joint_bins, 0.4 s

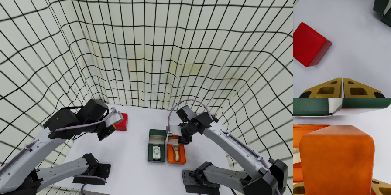R joints 33 68 59 -70 -4 -57, 177 -179 142, 11 17 -98, 99 0 11, 40. L joints -40 53 72 -78 1 14, 150 181 257, 39 -34 -86, -79 -61 -12, 0. Camera -110 7 793, 66 3 -75, 6 -100 2

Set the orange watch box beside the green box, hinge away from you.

132 131 126 134 128 130 94 128 128 128 128 128 128 0
